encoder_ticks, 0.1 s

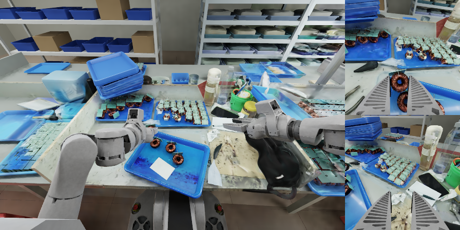R joints -110 -64 30 -133 64 -39 5, 351 -234 134, 69 42 -58, 52 -85 0, 53. L joints 84 12 3 -145 -56 75 46, 354 139 85, 76 -13 -64, -8 -99 10, 48. Base. Camera -108 27 580, 75 1 -66, 1 -100 0
791,1315,2387,529,2778,1602,2100,53,3007,2179,2081,396,1408,2899,2566,48,0,0,2048

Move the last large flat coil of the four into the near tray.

791,1315,2387,529,2778,1602,2100,54,3041,2220,2095,365,1375,2878,2561,3,0,0,2048
